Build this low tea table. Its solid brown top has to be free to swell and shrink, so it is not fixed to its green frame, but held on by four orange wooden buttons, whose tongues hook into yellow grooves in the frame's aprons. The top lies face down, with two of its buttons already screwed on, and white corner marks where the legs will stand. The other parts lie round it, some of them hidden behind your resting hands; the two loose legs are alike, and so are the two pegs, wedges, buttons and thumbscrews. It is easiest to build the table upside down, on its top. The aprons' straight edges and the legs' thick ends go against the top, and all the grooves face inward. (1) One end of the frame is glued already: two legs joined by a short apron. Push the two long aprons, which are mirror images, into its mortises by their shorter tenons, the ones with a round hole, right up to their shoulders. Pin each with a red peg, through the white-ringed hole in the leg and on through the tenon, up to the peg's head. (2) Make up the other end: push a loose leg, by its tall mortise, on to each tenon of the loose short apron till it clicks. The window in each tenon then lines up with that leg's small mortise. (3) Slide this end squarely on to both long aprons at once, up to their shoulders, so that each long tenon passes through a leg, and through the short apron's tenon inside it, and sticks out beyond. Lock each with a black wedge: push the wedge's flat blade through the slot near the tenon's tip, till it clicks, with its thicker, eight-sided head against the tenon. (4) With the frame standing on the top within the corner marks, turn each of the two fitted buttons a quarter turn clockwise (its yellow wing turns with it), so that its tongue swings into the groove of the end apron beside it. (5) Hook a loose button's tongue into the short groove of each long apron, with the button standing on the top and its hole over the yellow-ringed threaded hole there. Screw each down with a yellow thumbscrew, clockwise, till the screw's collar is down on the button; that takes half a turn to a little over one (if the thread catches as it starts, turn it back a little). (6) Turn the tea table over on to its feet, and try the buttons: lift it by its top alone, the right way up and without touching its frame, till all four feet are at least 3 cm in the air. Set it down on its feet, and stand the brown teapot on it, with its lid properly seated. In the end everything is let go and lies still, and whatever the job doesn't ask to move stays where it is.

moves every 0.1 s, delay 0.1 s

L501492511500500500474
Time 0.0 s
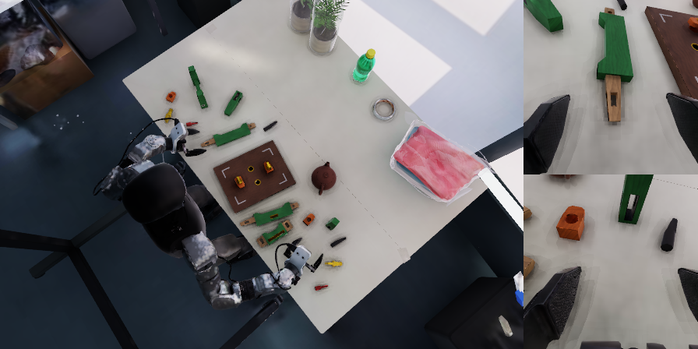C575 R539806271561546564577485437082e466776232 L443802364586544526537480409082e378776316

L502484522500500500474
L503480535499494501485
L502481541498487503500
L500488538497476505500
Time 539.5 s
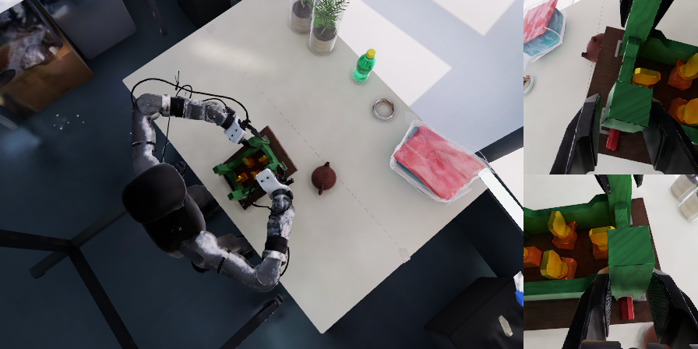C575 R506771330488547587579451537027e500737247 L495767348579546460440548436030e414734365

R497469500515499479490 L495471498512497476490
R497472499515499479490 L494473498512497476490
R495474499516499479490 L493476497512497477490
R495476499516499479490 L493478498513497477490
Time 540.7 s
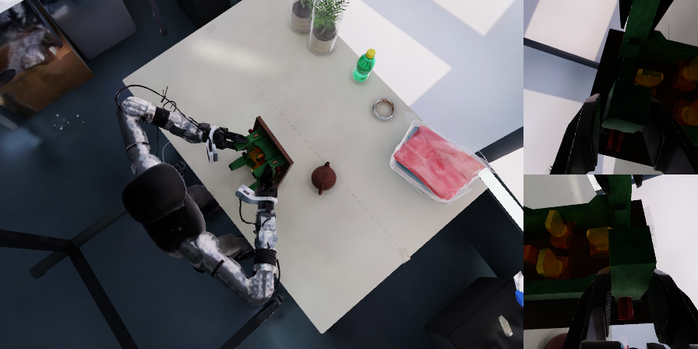C575 R500758328502506600523403506027e496737239 L486757343596495473496594467030e402738363

R494494496518498480490 L493496496514497476490
R493496496518498480490 L491498496514498476490
R492498495518498480490 L491500496514498476490
R492498495518498480490 L491500496514498477490
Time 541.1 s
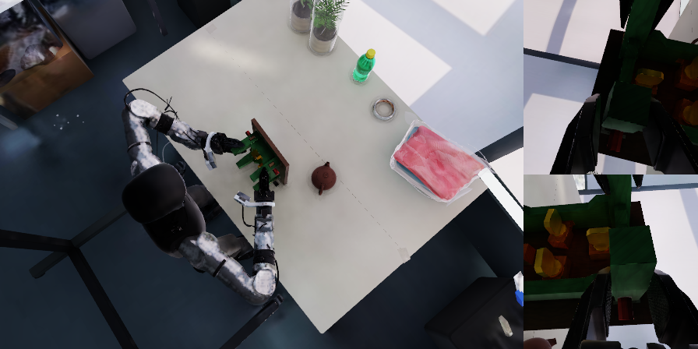C575 R499760326499490600500400490027e496742239 L484760341594477473518597482030e404744364

R492498495516497482490 L491500496512498479490
R493497496514497486490 L493498497510498482490
R494497496511498489490 L494497498507499485490
R494497496510498491490 L494497498506499487490
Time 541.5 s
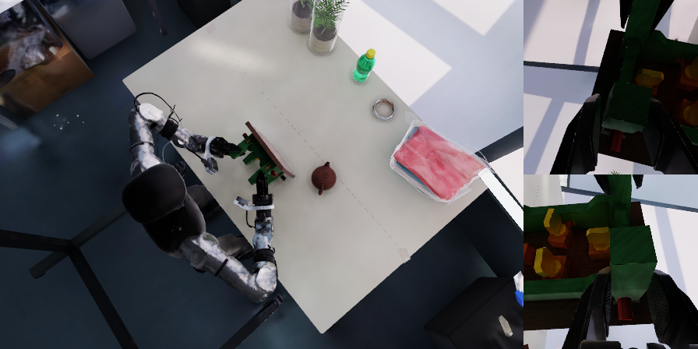C575 R497763325494478597483404477027e497747241 L482763339589464471536593495030e407750364

R494498497510498491490 L494498498506499487490
R494498497510498491490 L494498499506499487490
R494498497510498491490 L495498499506499487490
R495496497508498494490 L496495499504500490490
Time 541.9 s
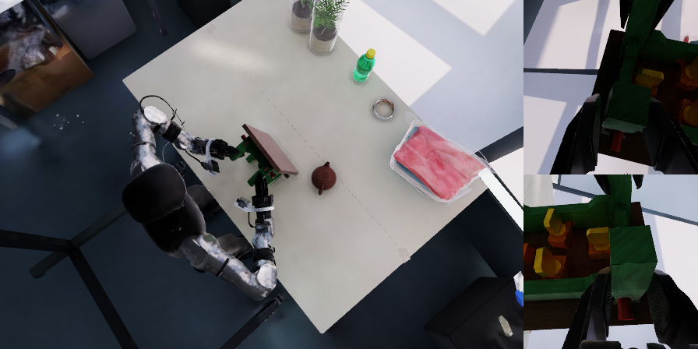C575 R496765324491472596474408470027e497750242 L481765338585458469545589502030e408754364

R496494498506498497490 L496493500502500493490
R496493498505498499490 L497492500500500495490
R496492498504498499490 L497492500500500495490
R496492498504499499490 L497491500500500495490
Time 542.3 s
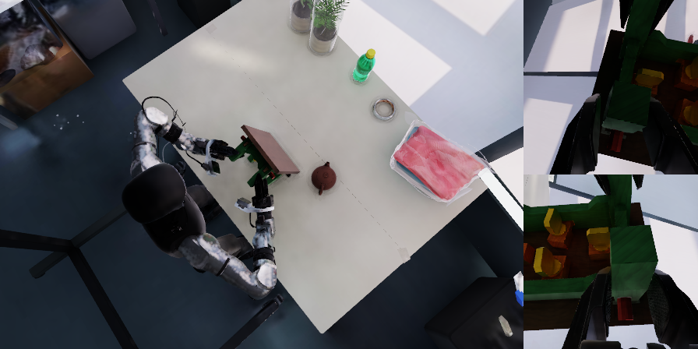C575 R496765324490470595471410468027e497752242 L481766338584457468547588504030e409755363

R496492498504499499490e498503497 L497491500500500495490
R497492499504499500490 L497492500500500495490
R498493500503498500490 L498493501499499496490
R498495500503499500490 L498494501499499497490
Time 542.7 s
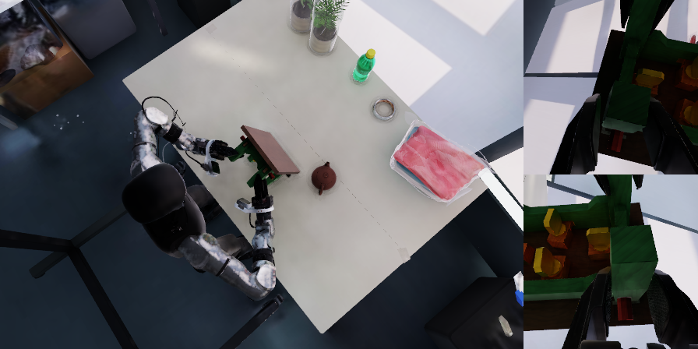C575 R495764324489469594470410467027e496752242 L480765338583455467549587504030e409755363

R498496500 L499496501
R499496500 L499496501
R499496500 L500496501
R499497500 L500496501
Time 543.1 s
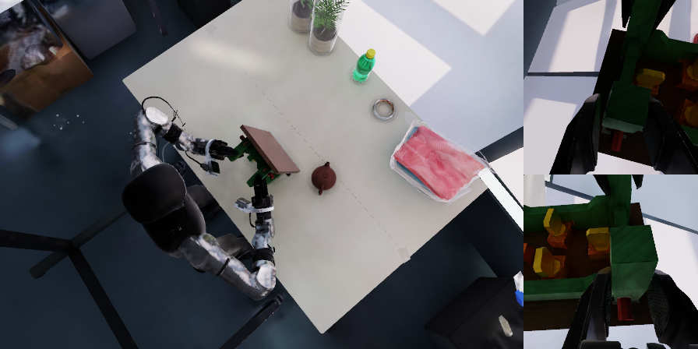C575 R495764324489468594470411466027e496752242 L480764338583454468550587505030e409755363

R499498500 L499497501
R499498500
hold
hold
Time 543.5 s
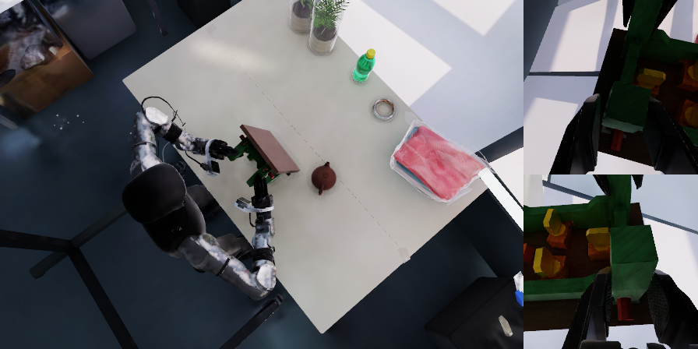C575 R495764324489467594470411465027e496752242 L480764338582453468550586505031e409755363

hold
R500502500499499502490 L501502501498500500490
R500504501497499503490 L501506502496500501490
R501507502496499503490 L502508503495500502490
R501506502497500503490 L502507503496500502490
R501507501497500503490 L501507502497500503490
R500508501497500504490 L500508501498500503490
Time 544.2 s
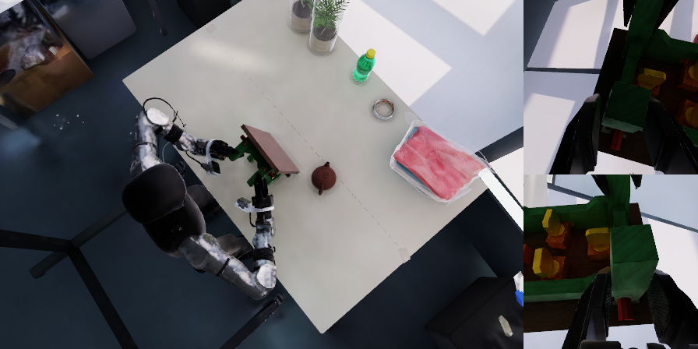C575 R496765324489469595472410468028e497753242 L480765339583453469550587501031e409756363

R500507500498500503490 L500507501498500503490
R500505500 L501505501
R500504500 L501504500
R500503500 L501503500
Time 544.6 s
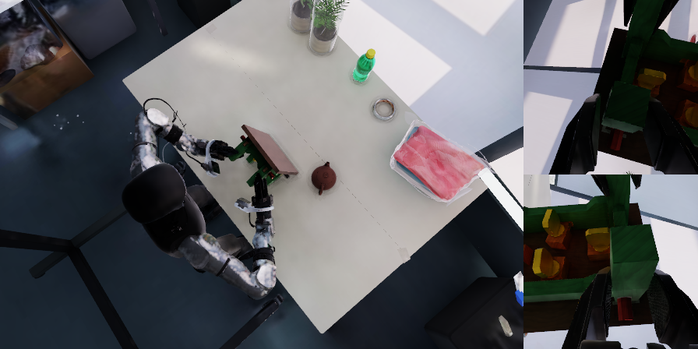C575 R495766324490470595473409469028e497753242 L480767339583454470548588500031e409757363

R500503500 L501503500
R500503500 L501503500
R500502500 L500502500
hold
hold
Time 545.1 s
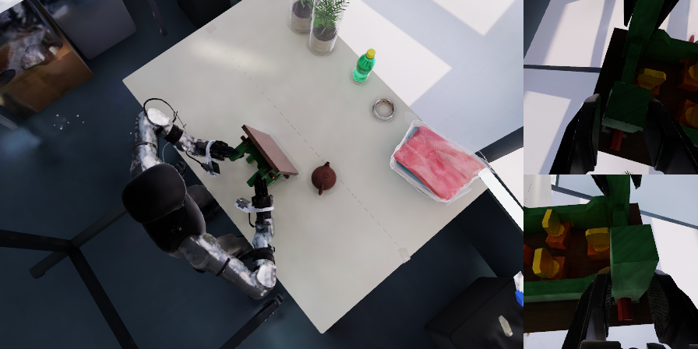C575 R496767324490471595474409469028e497753242 L480767339584454470548588499031e409757363

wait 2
R500502500 L500502500
R500503500 L500503500
R500504500 L500504500
R499505500 L500505500
R499506499 L500506500
R499507499 L500506500
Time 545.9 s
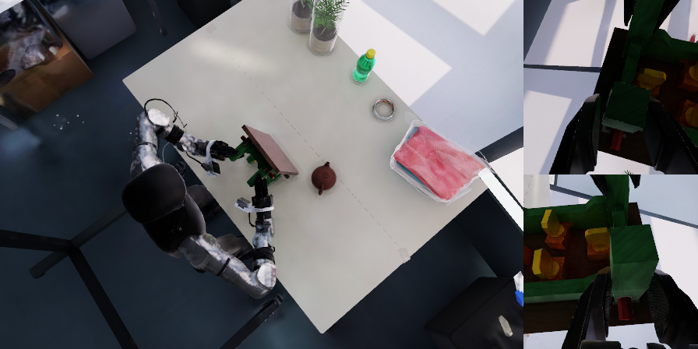C575 R496767324490470595474409468028e497754243 L480767339583454470548587499031e410757363

R499506499 L500506499
R499506500 L500506500
R500500500500500500490 L500500500500500500490
hold
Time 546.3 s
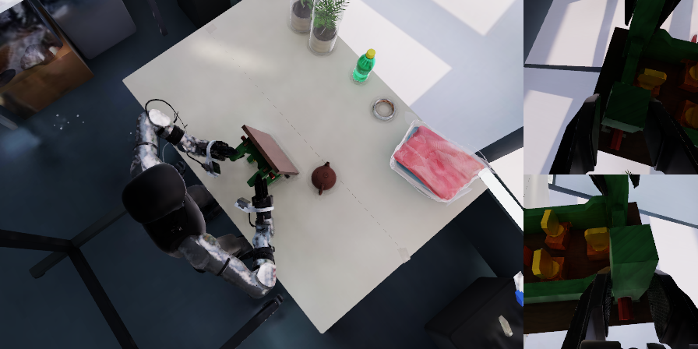C575 R496767324490469595474409467028e496754243 L481768339583453470549587499031e410758363

hold
hold
R500501500500500500516 L500500500500500500514
R500501500500500500516 L500500500500500500513
R500502501499500500513 L501502499500500501510
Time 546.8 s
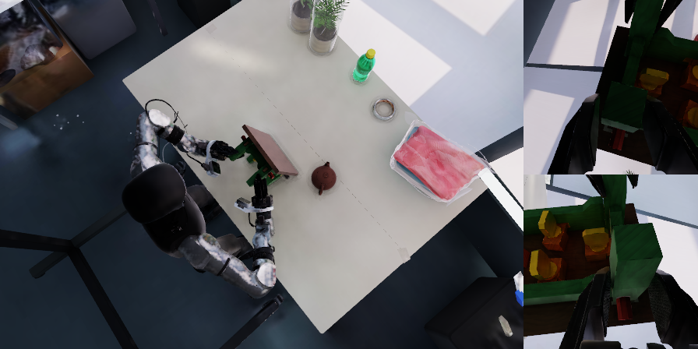C575 R495766324489466594475410465035e496754243 L480766339582450471551586499037e410758363

R502507502495501500500 L501507497500501504500
R502506501496501499500 L501507497500501504500
R502503500 L500505497500501503500
R502502500 L500504498
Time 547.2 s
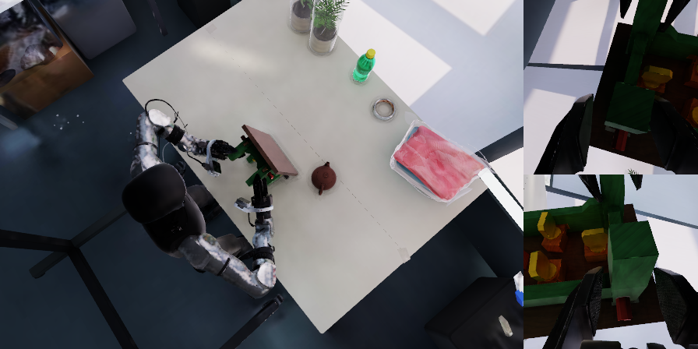C575 R495767324489468594475409466043e496754242 L481767340583451471551586500042e410758363

R503506487499501500500 L488509503
R504510475498501501500 L477514507500501502500
R508512473491499511500 L477512513495503512500
R509512479484496520500 L484506517489506522500
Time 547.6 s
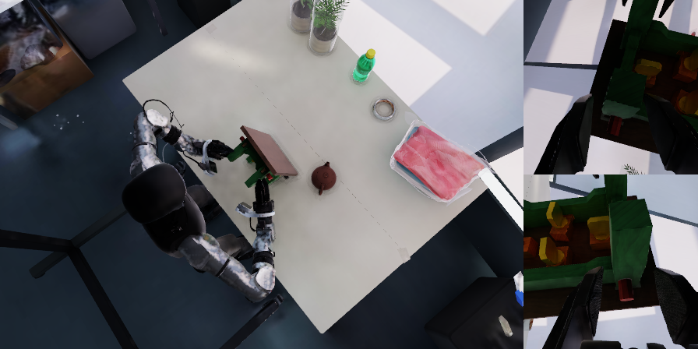C575 R497768319491470595475408469043e496752240 L476770341584454471547588499042e407756363

R515510489479497529500 L495498520483507529500
R519509496477497532500 L503495521479508532500
R522507500477497533500 L508495523478508533500
R524506501477497533500 L510496526479507534500
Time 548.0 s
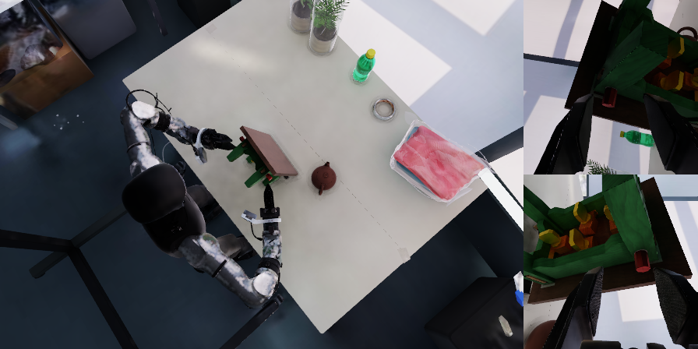C575 R503771316493493599503400493043e495743238 L475769349593480469515597482042e402745364

R525505501476498533500 L510497529479506533500
R526503501477499533500 L510496531479506533500
R525502501478499533500 L511498532480505532500
R526501501478499533500 L512498532480505530500
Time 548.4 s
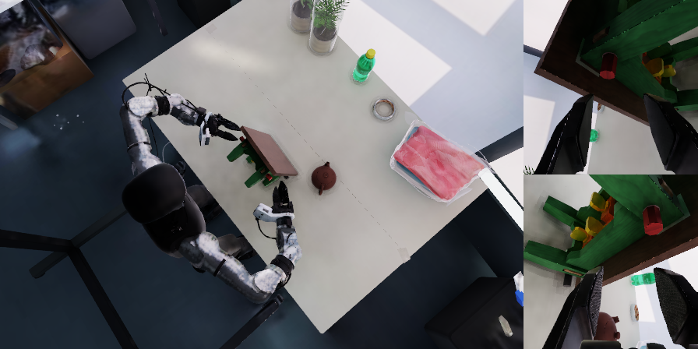C575 R511774317487521597538411524043e498741242 L479770357591513460470587461042e405739364

R526501502478499532500 L511503532481504530500e528509504
R526500503479500531500 L512504533482503529500e532514503
R521502504481501528500e508510525 L513504527484502526500
R518504506482501525500e507511527 L516503521485501523500
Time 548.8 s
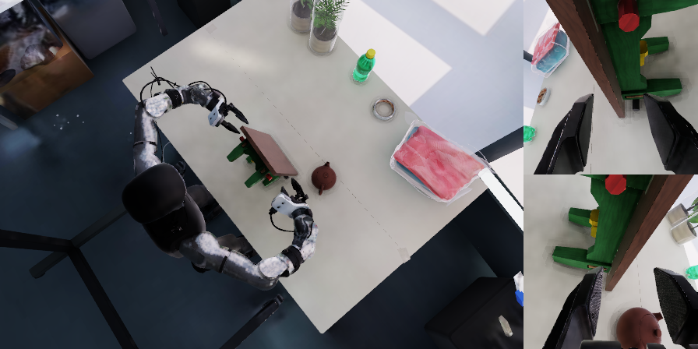C575 R518776318472541587564441549043e501742250 L483775364575538446435557451042e416742365

R509504514488502518500 L517506510489499516500
R503506520492502512500 L520506501493497510500
R501503514497502505500 L512503501497497504500
R502500507 L507498502
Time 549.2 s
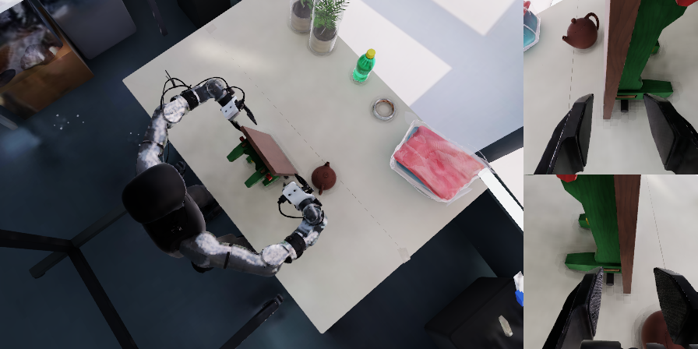C575 R519779323462548579574464557043e503745258 L488779365564546438423536447042e427747364

R504497501 L503495505
R503497502 L503495504
R503497502 L503494505
R503497501 L503494505
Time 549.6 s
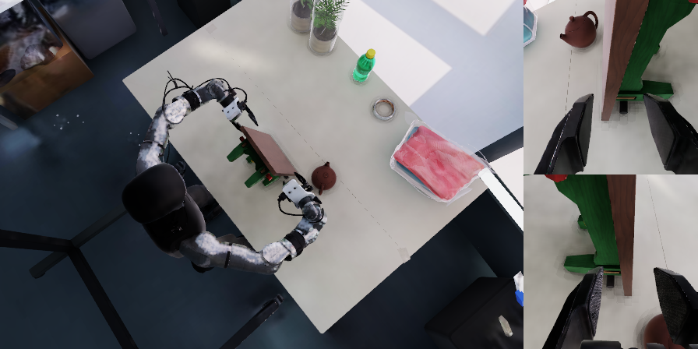C575 R519779324462548579575465557043e503746259 L489779365564546438423534446042e428747364

R503498501 L502495503
R502498501 L502497501
L501498501
hold
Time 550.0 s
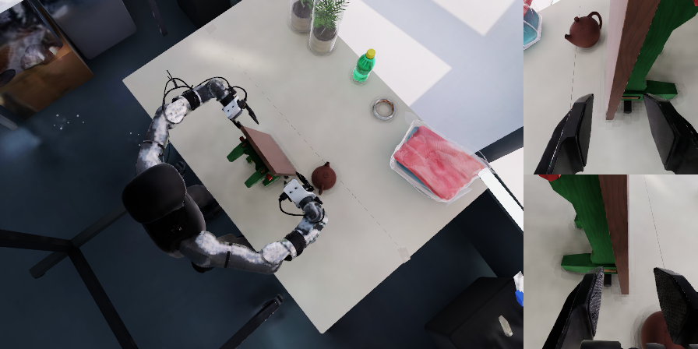C575 R520779324463548580575465556043e503745259 L489778365565545439424536445042e428747364

hold
hold
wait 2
R497501499502502497500 L503503496501501498500
R495502497504503494500 L506506492502502495500
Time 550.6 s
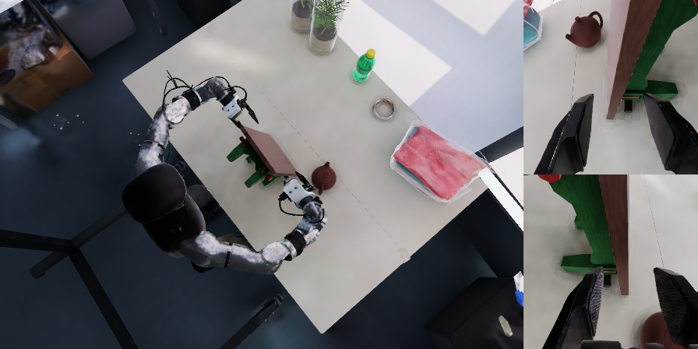C575 R520779324464547581575464555043e503745259 L490778366565545439424536445042e428747363

R492507501503501495500 L509509489502502496500
R491510506 L508512489
R494508508 L507510491
R496508506 L504508493
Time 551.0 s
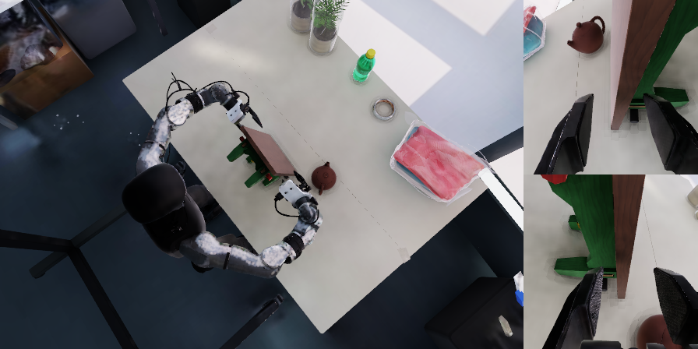C575 R518780326468545583575458552043e503745257 L493780362567543439426540447042e430749363

R497508506 L502507495
R498507506 L502505496
R499507505 L502505496
R500505503 L500504498
